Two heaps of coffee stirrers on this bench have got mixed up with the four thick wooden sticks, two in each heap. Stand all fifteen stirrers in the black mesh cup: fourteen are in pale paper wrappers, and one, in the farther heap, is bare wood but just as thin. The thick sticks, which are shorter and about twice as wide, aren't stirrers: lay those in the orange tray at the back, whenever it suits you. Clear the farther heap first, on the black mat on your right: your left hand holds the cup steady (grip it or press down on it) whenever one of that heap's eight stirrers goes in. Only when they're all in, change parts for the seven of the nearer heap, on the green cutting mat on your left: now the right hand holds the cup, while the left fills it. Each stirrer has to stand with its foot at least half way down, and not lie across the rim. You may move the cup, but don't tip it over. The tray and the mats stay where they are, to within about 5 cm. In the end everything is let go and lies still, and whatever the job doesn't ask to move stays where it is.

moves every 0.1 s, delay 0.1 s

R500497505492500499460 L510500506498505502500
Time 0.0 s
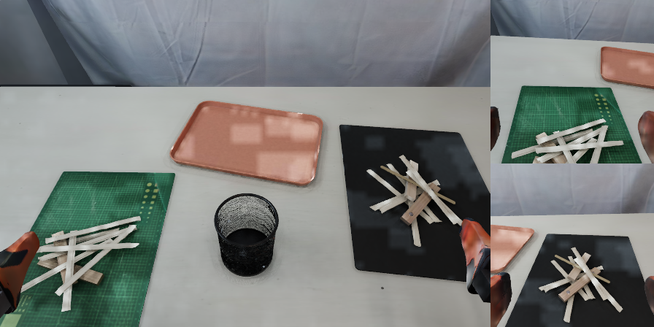C546 R576576302505524597600503494099 L432578302513527595599495488100

R500493510483499498460 L520500512497511503500
R500481525472496494460 L538499521498519506500
R500470538465494491460 L552497527499524506500
R500477553461490489467 L564504523500528506500
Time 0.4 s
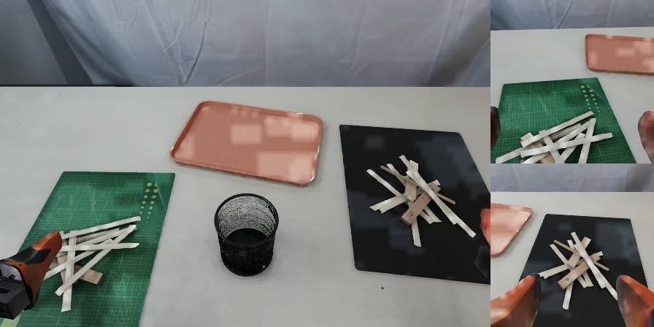C546 R577572308504550587600498496038 L442581307528535590596500470100

R501490561458488488483 L570510516501529505500
R502515564457486489500 L572518506500530503500
R502532563458487492500 L573524498499529502500
R503544562462486493500 L573527493497528499500
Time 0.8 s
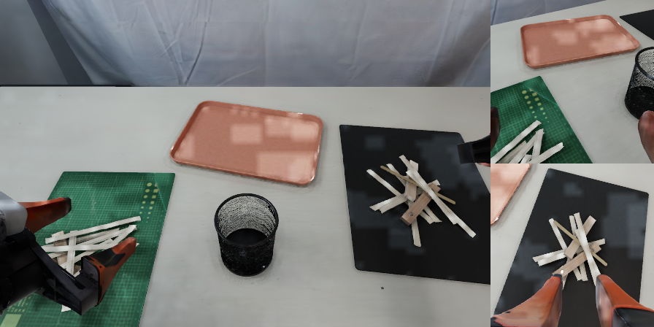C546 R577573329502584554599490512021 L464588310552541575580505441100

R503550561465486494500 L572527492497526498500
R503549561470486495500 L560521494499520496500
R503549561474486496500 L550516494500516495500
R502541550481488497500 L530507497500509495500
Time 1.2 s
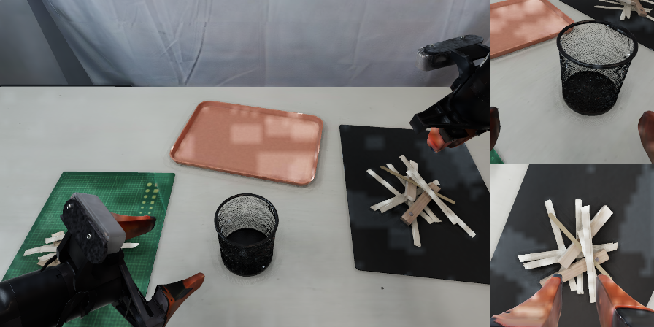C546 R578590351500598519596494528021 L483598307569544558564502423100

R502533540486489498500 L516501499500505496500
R501518521492493499500 L508499499500502498500
R501508509496496499500 L504499499
R500502501498498499500 L503499500
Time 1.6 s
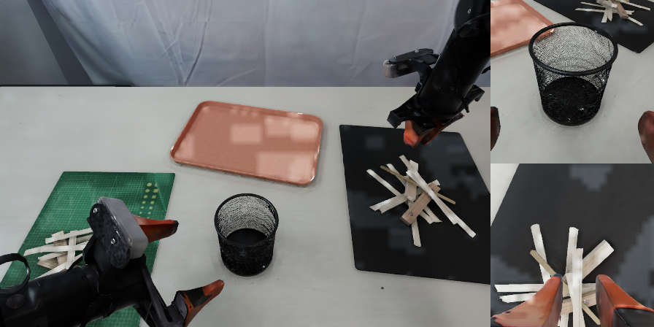C546 R578598361500600508593497536021 L487599307572543555560501420100

L503499500
L502499500
hold
hold
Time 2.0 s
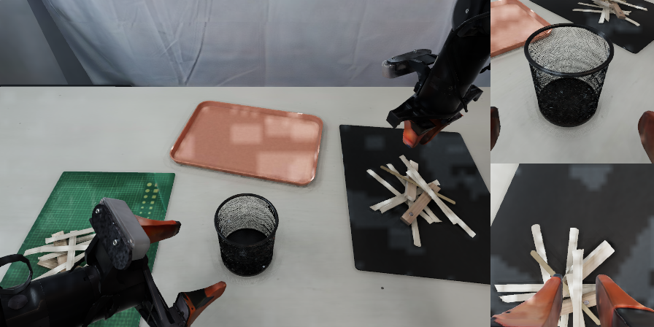C546 R578598361500600508593497537021 L487599307572543554560501420100

hold
hold
hold
R501514502498499500500 L508507507
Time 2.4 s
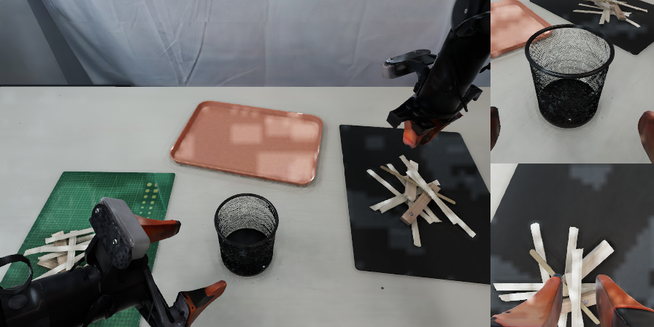C546 R578598361501600507593497538021 L487599307572542555560501420100

R501528503496499500500 L515515514500500501500
R501538501494499500500 L525522521
R501540498494499500500 L531526525
R501531499 L529525524
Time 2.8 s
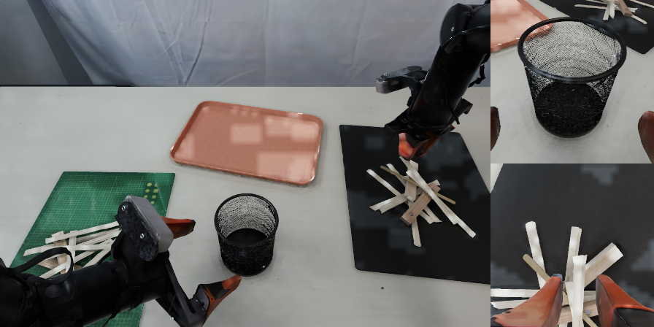C546 R578608360500600500592500539021 L495606313572544554561499421100

R500522500 L525523520501500502500
R500514500 L521518516
R500510500 L519514515
R500508500501500500479 L512508510501501501479
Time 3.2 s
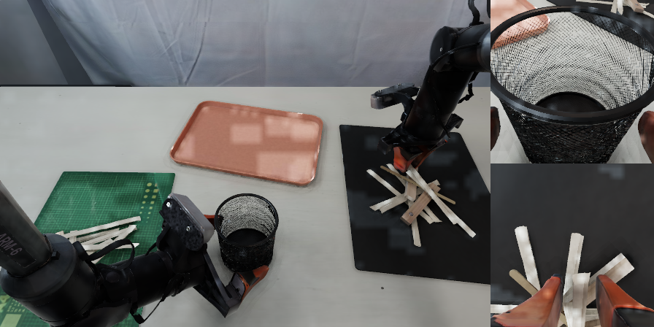C546 R578614360500600499592500539021 L503612319572543555561500421100

R500507500500500500479 L506503504502501500479
R500504499500501500492 L502502500501501500489
R500503499500501500495 L501502498500501500494
R500502499499501500495 L500502498500501501494
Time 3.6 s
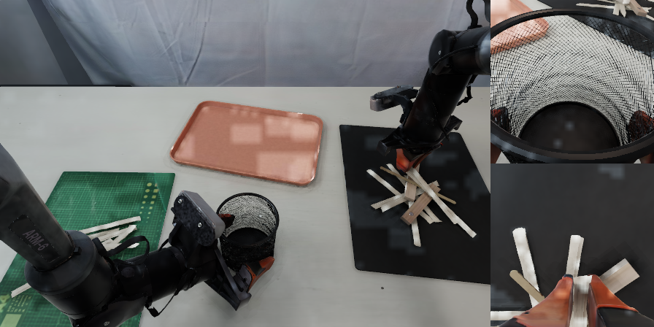C546 R578614360501600499592500540006 L505612321572541555561500421086

R500500498499501500495 L499503498500501501494
R500496499 L499503498500501502504
R500492500 L499502498
R500481498505500504495 L499502498
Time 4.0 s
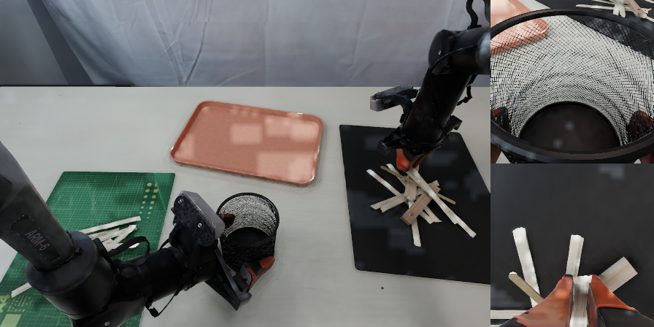C546 R578614360501600499592500540006 L505612321572541555561499421086

R501472496511500509495 L499503498
R503457495521500513495 L499503499
R503446496529501516495 L499502499
R503442497533502514495 L499502499
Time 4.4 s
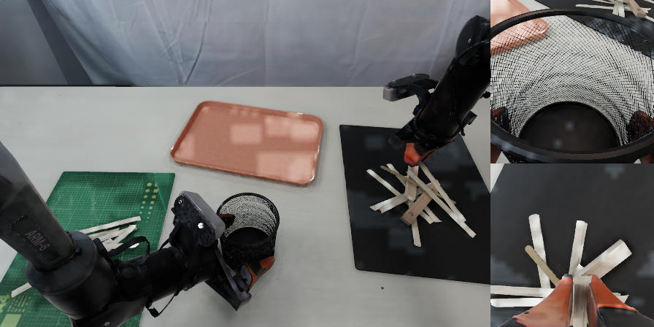C546 R579603357489598514591504541006 L505612321573541555561500421086

R503442497534503511495 L499502499
R502461500523503506495 L499502499
R502479502513502503495 L499502499
R501492502505502501495 L499502499
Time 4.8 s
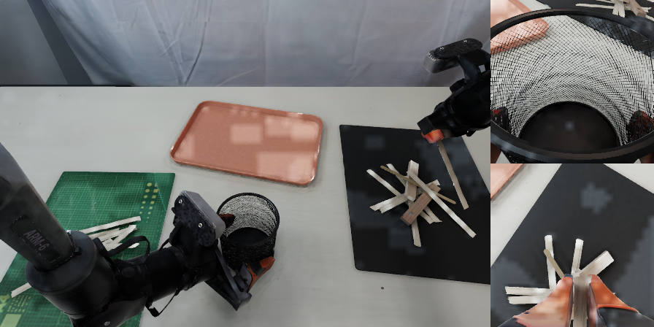C546 R579590356482590540591501541006 L505612321572541555561500421086

R502496501503502501495 L499502499
R502496501502502501495
R502495501
R501496501
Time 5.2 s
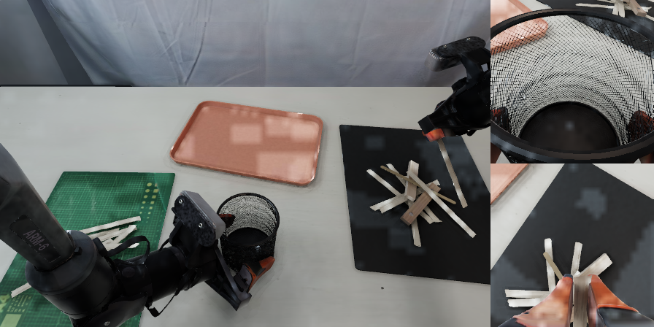C546 R580590356481589541592501540006 L505612321572541555561500421086

R501497501
hold
hold
hold
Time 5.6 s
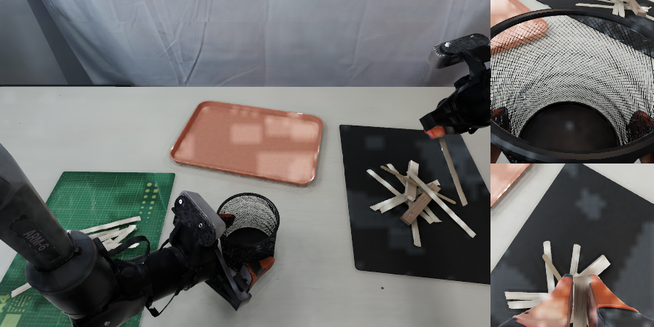C546 R580589356481589542592501539006 L505612321572541555561500420086

hold
R484493494503502495495
R468486488507504490495
R450477482514504489495
R441473480520504490495
R437470479524501498495
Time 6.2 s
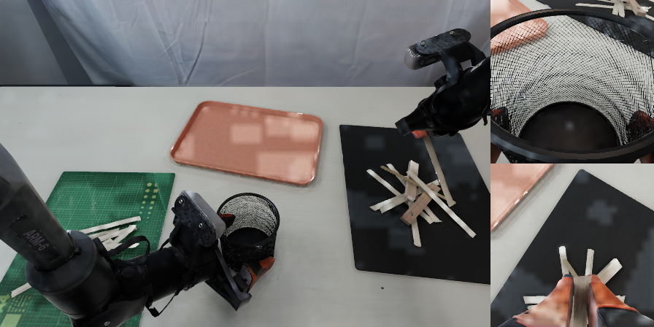C546 R566583351492584553593486535006 L505612321572541555561500420086

R435468479527498505495
R434466479526494515495
R432466479524491521495
R430465478518487527495
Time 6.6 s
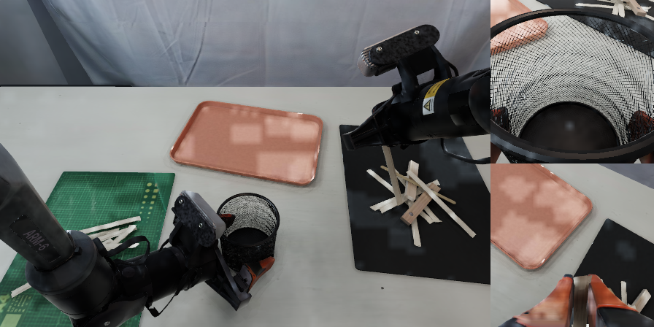C546 R545573344482564574593486535006 L505612321572541555561500420086

R428466476513484530495
R426467473507484531495
R449478481503489521495
R473488490500495512495
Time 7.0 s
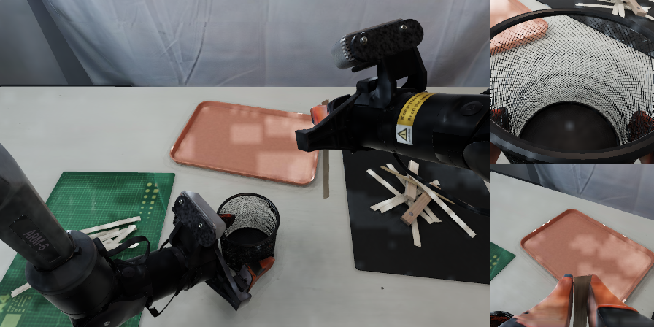C546 R522563336453545576587509549006 L505612321572541555561500420086

R491496497500498504495
R496499499
R497499499
R497499499
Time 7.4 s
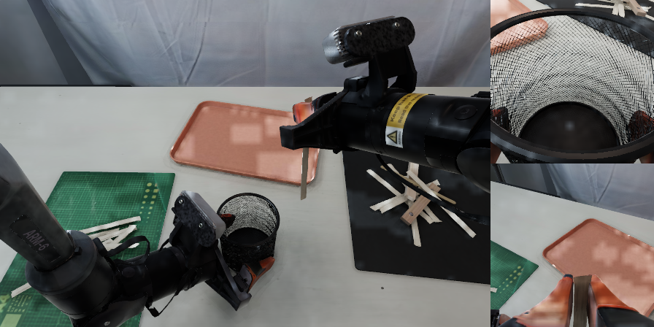C546 R521562336451544575586512549006 L505612321572541555561500420086

R498500499
hold
hold
hold
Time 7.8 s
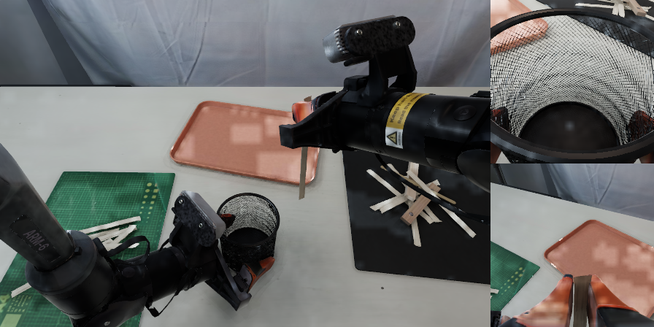C546 R521562336451543575586512549006 L505612321572541555561500420086

hold
R488494493502494503495
R475487486505488505495
R460482477505479507495
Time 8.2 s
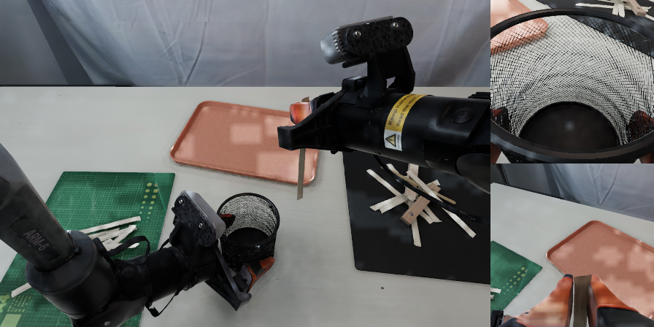C546 R518561334446541574583513554006 L505612321572541555561500420086

R450479471504473508495
R454506479498476503495
R460533489493480496495
R475552500492489493495
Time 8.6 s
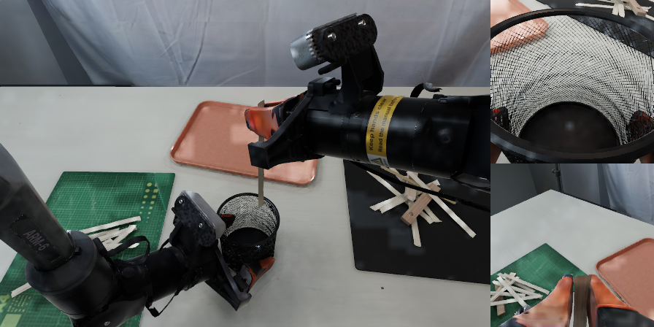C546 R503561327426538556565516574006 L505612321572541555561500420086

R486557504492494494495
R494551503496497496495
R498547501
R501539501
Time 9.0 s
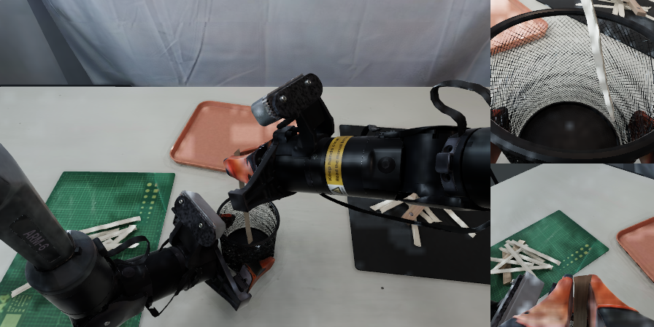C546 R499579326425546548561518577006 L505612321572541555561500420086

R502533501502502499495
R501520502502502499517
R501509503502502499517
R505491499500501500512
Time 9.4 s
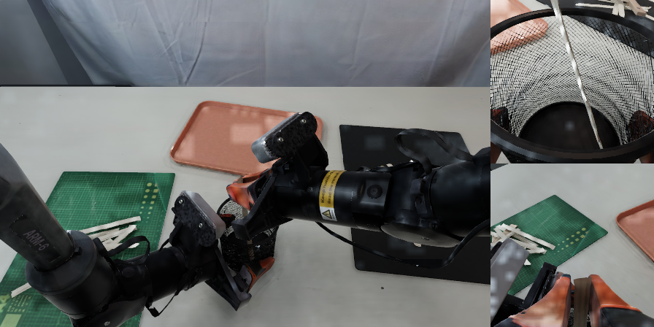C546 R499587326426546549562517577020 L505612321572541555561500420086

R510479495
R529474493493511502500
R547475494488521503500
R562493499481534506500
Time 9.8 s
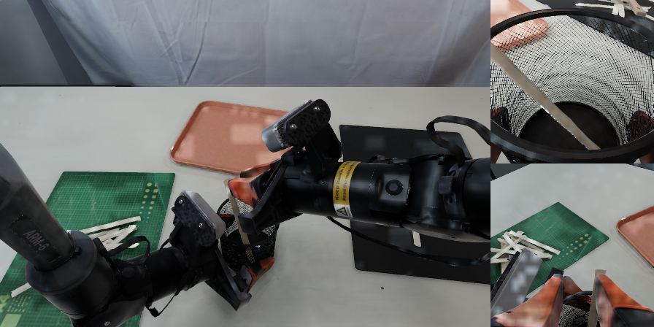C546 R505578323428546552566523571020 L505612321572541555561500420086

R569510504476542508500
R571521507473545510500
R571524508471547513500
R569523506471549516500
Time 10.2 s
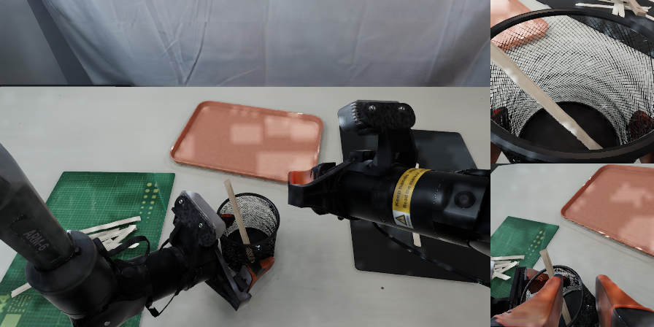C546 R526581324451555567586543527020 L505612321572541555561500420086

R568523504471550517500
R566523503472551518500
R564523502473551518500
R561521501474551520500
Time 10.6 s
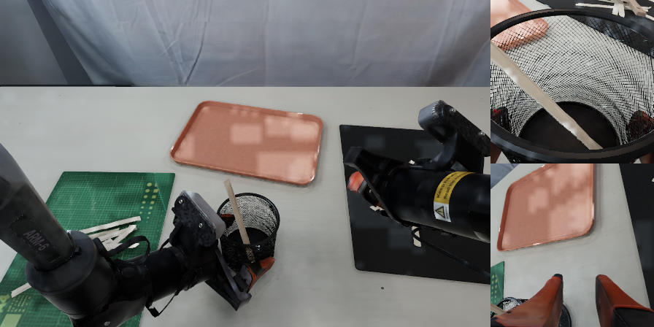C546 R548588325478569568573558465020 L505612321572541555561500420086

R558518501475551521500
R554518501475551523500
R551519500476551524500
R549519499477551526500
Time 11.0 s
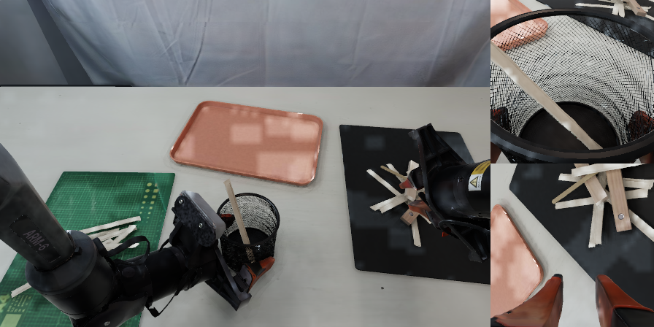C546 R566593326496582556525556421020 L505612321572541555561500420086

R547519499478551527500
R545518498480550528500
R543517499481550529500
R540516499483547530500
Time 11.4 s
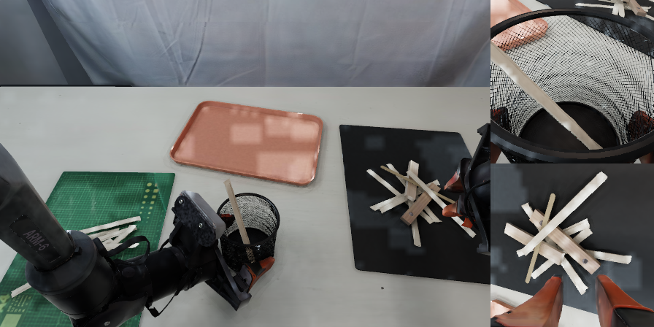C546 R582598326499592539462535415020 L505612321572541555561500420086

R537515499485545530500
R530512499489538527500
R525510499491533525500
R513506499494521517500
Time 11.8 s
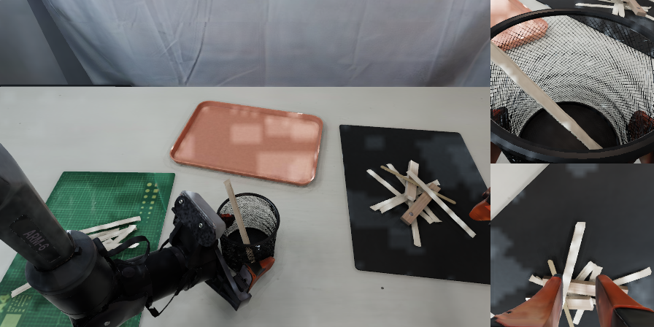C546 R595603327489595531421510440020 L505612321572541555561500420086

R504503499496511511500
R498501499498504506500
R497501499499502504500
R497501499499501504500
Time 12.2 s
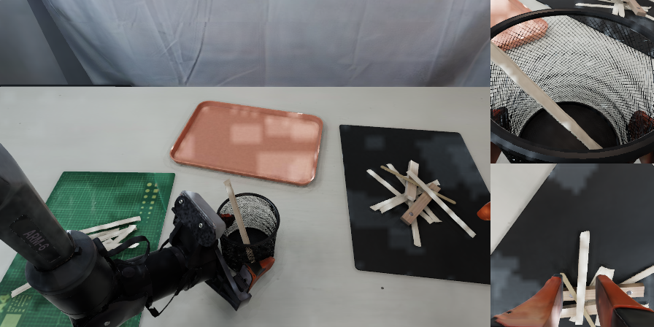C546 R596603327485594530415503447020 L505612321572541555561500420086

R497501499499501503500
R498501499499501503500
hold
hold
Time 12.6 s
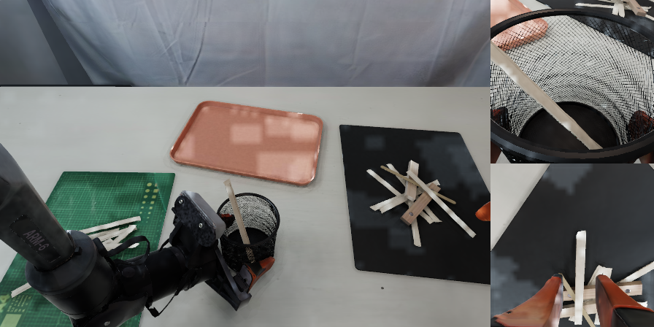C546 R596604326483594529414500448020 L505612321572541555561500420086

hold
hold
hold
R496515505500498499500
R492530509500497498500
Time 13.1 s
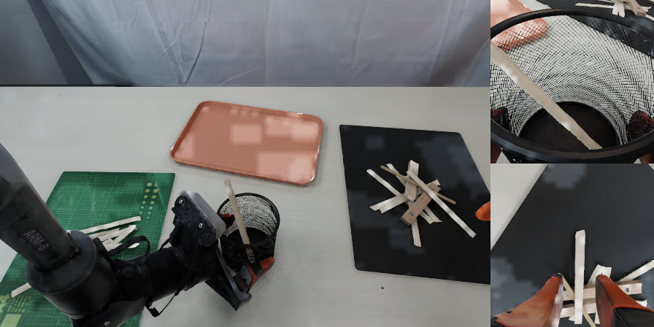C546 R596604327482594529414499448020 L505612321572541555561500420086

R492537511500498498500
R493538511
R495529508
R496521505
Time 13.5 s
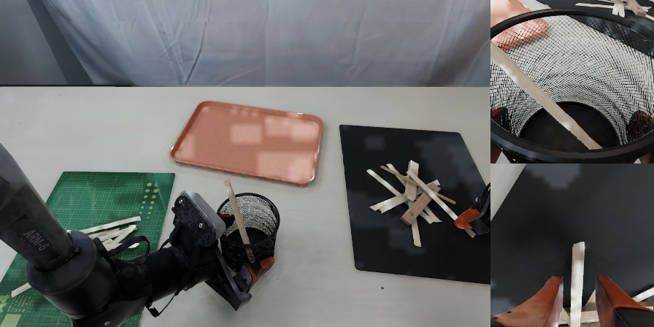C546 R593616330482594528415500447020 L505612321572541555561500420086

R497514502
R498511501
R498509499500499498479
R499507498500499498479
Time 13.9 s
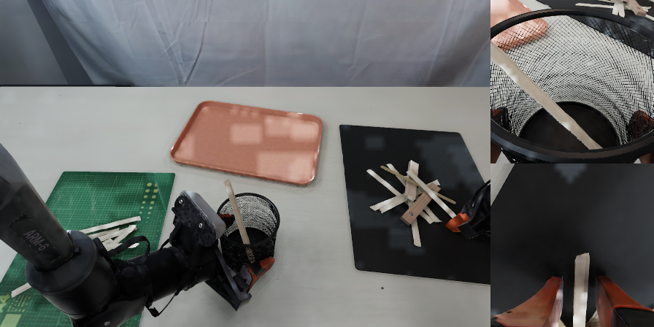C546 R592619331481594528415499447009 L505612321572541555561500420086

R501504500501500498491
R502504499500501499495
R502503500500502499495
R502502500500502500495
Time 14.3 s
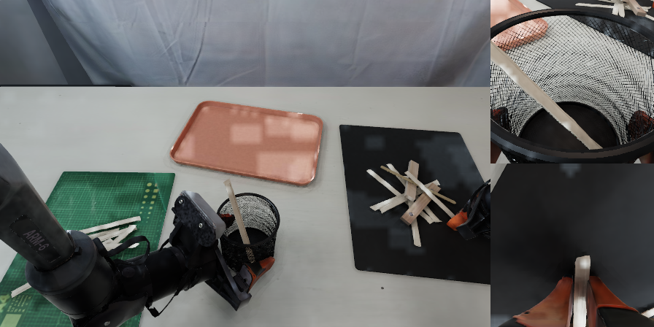C546 R592619331481594529416500446006 L505612321572541555561500420086

R501497500
R501492500
R500481502497494497495
R499470504494487495495
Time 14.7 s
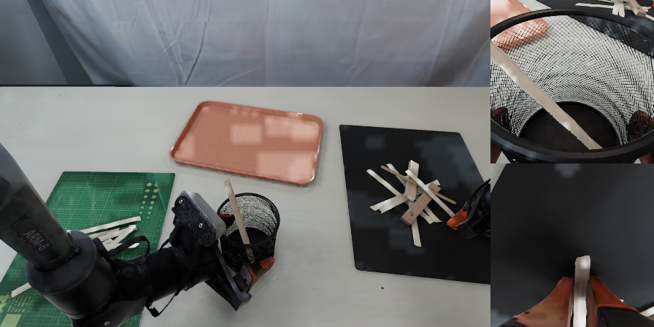C546 R593617332481594528415499447006 L505612321572541555561500420086

R497457505488477488495
R495449504483471482495
R496447502480472474495
R498449501480476470495
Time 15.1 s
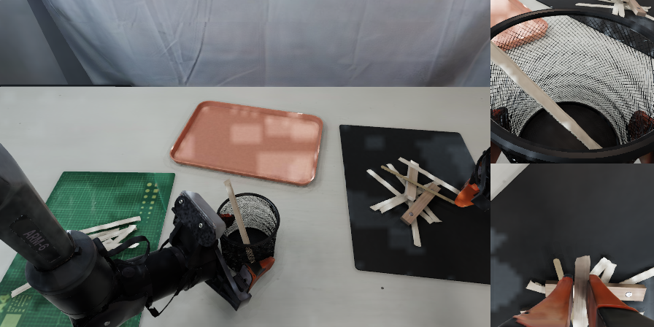C546 R591602336491599510435501424006 L505612321572541555561500420086

R501467498487487478495
R503484496493495487495
R504497495497499494495
R503499497498500497495
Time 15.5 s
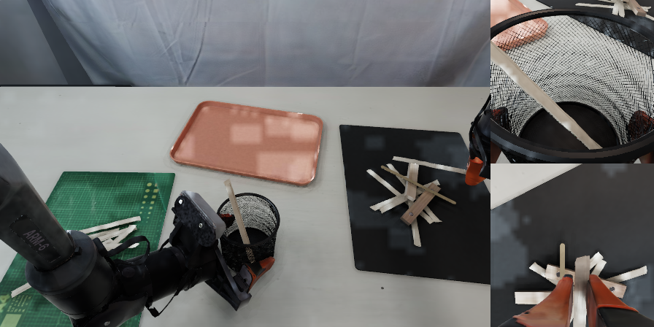C546 R590594336508600499445503416006 L505612321572541555561500420086

R502500499
hold
hold
hold
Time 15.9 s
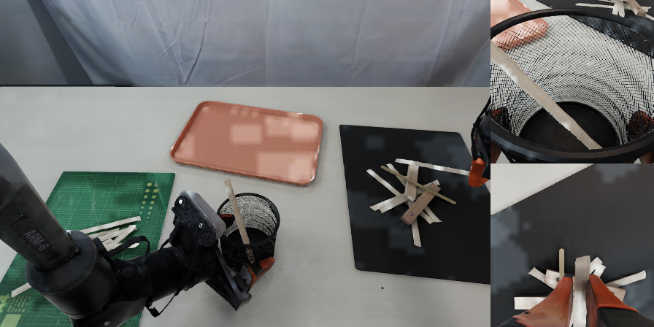C546 R591594335509600498445503416006 L505612321572541555561500420086

hold
hold
hold
R489495499504489495495
R479490498509478489495
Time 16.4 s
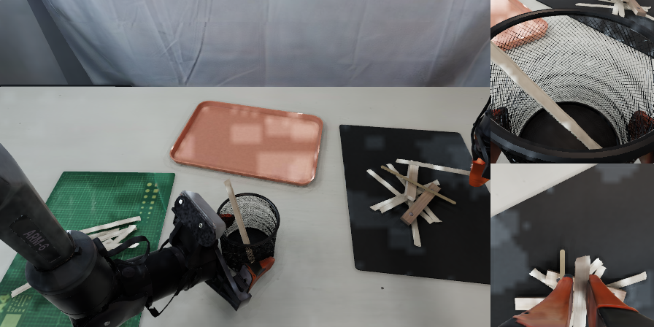C546 R591594335511599498447504415006 L505612321572541555561500420086

R466485497515465484495
R460481499519457482495
R456478500521452483495
R455477500522450484495
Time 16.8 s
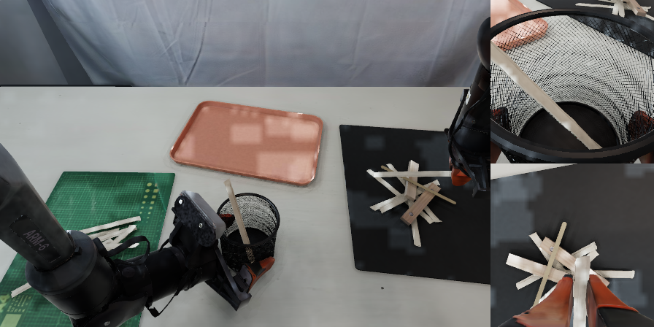C546 R578589333524594522490525404006 L505612321572541555561500420086

R454477500523450485495
R453478499524451486495
R450477499524451488495
R448476498524452489495
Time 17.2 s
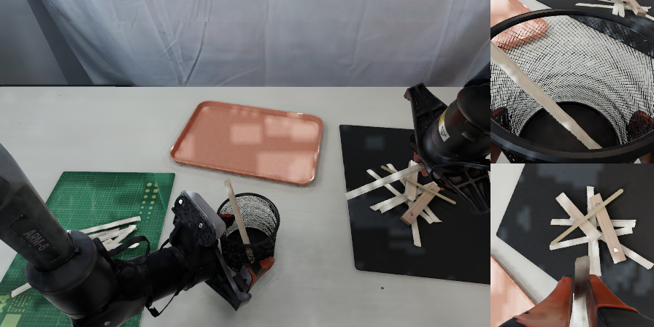C546 R563582332517581556544545422006 L505612321572541555561500420086

R445475497523452490495
R444474496524452490495
R441473495524452489495
R439473493524453489495
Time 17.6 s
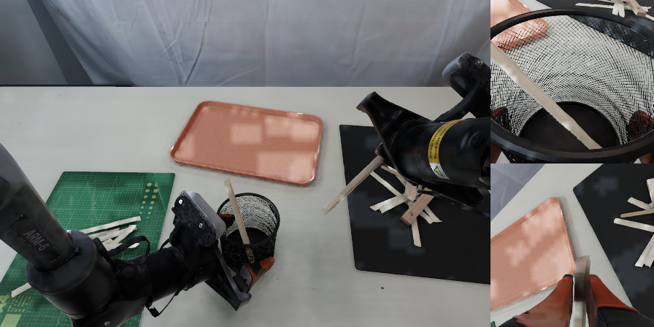C546 R546574332490564577579552467006 L505612321572541555561500420086

R436473491523454489495
R434473489521454489495
R431472487521453489495
R428470486521452488495
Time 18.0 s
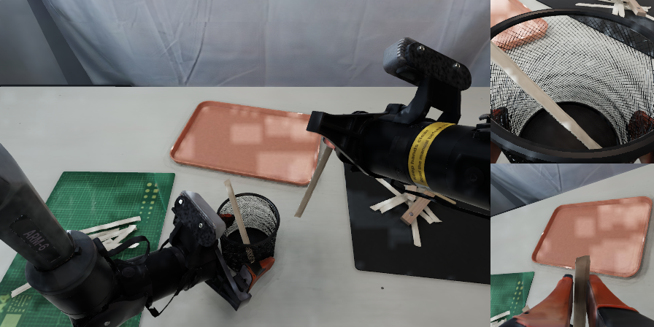C546 R526566330457548577588543522006 L505612321572541555561500420086

R426477486522450487495
R427485486521450486495
R449509489515464491495
R471530493508478496495
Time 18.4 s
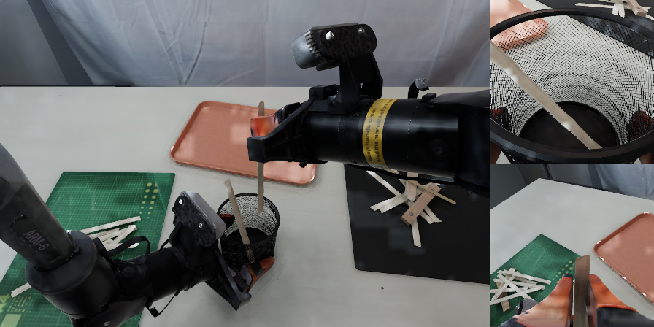C546 R503562327428543555567521571006 L505612321572541555561500420086

R489545497505490499495
R498551499503497501495
R501548499503500502495
R502542499503501502495
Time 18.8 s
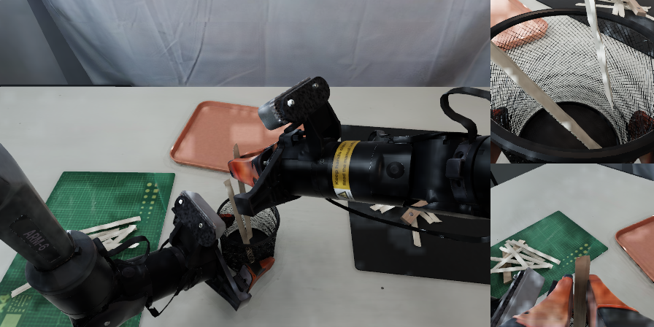C546 R501580325426545550562518576006 L505612321572541555561500420086

R501534498504501502495
R500528498504501502495
R500515499504501502517
R500504500503501503517
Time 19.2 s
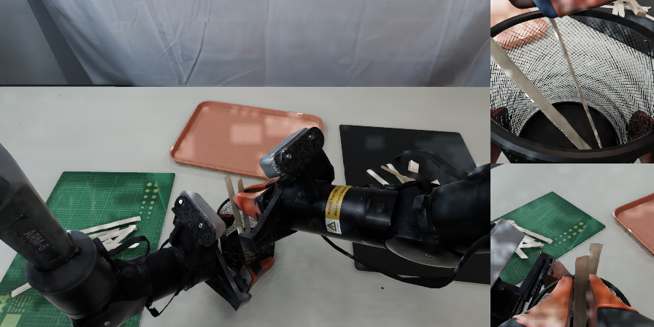C546 R501592324426545551563517576009 L505612321572541555561500420086

R500497501503501503512
R500496500502500503500
R500496500
R500496500
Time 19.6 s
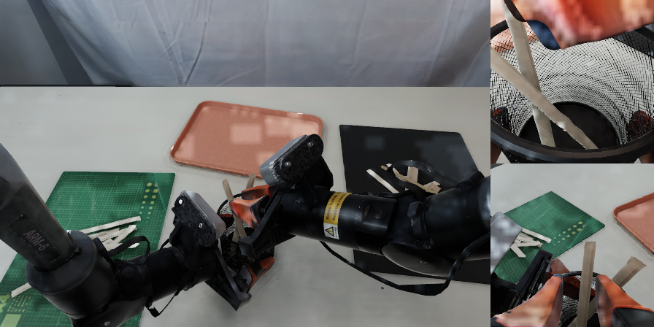C546 R501592324426544551562516576020 L505612321572541555561500420086

R504485496
R509474493500500501500
R527469498504504491495
R543472504508508481495
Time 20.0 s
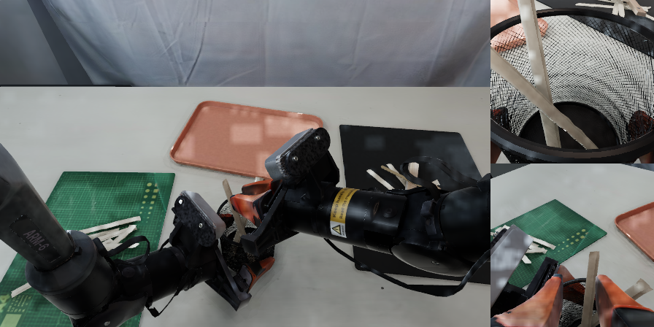C546 R503585323426542552562515577019 L505612321572541555561500420086

R556490518509512469500
R561505529509513461500
R565514536504512456500
R568516537499511454500
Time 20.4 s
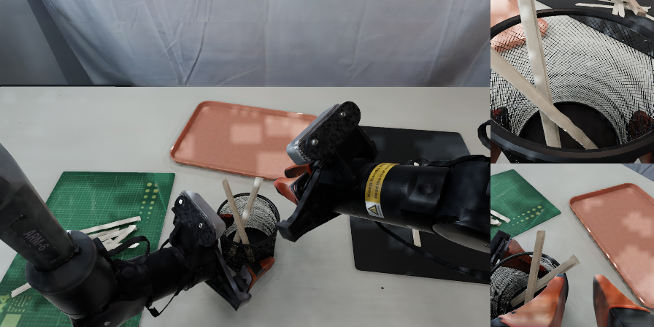C546 R521585329452561564570482569017 L505612321572541555561500420086

R571517537489509456500
R572520536481507458500
R570522533471504466500
R570523531466503472500
